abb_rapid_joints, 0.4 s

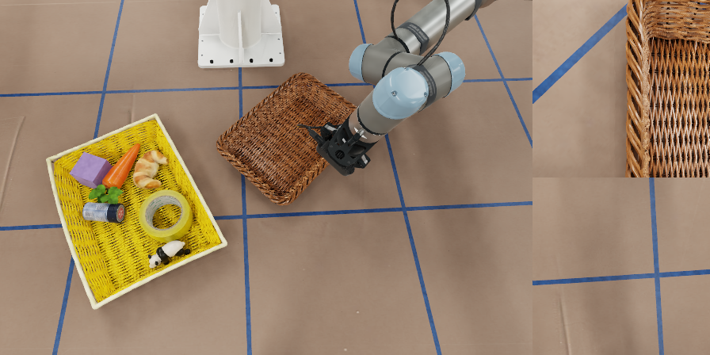R joints 87 -83 92 -96 137 7, 539 -760 213, -3 5 -100, -6 -100 -4, 87. L joints -43 -121 -88 -103 -130 -15, 481 213 65, -15 -15 -98, -69 -69 21, 16. Camera 872 2 803, -42 5 -90, 7 100 3
T_ROB_R: MoveAbsJ [87.4,-83.3,91.5,-96.4,136.7,7.0], vmax, fine, tool0;
T_ROB_R: g_MoveTo 87.3;
T_ROB_L: MoveAbsJ [-43.0,-121.1,-88.3,-102.7,-130.3,-15.4], vmax, fine, tool0;
T_ROB_L: g_MoveTo 16.1;

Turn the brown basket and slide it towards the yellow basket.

T_ROB_R: g_MoveTo 88.0;
T_ROB_L: MoveAbsJ [-40.4,-114.8,-94.2,-110.3,-125.4,-46.5], vmax, fine, tool0;
T_ROB_L: g_MoveTo 0.0;
